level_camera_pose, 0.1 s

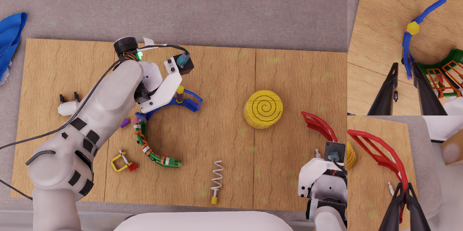R 297 891 87, 34 63 70, 94 -31 -17, 6. L -31 906 212, 25 96 9, 36 -1 -93, 19. Camera 1058, 0 98 18, 100 0 0
R574723272534563570594469483006 L492726303525596509536499407019

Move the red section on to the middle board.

R573722268533562571593468484000 L492726303525596509536499407020
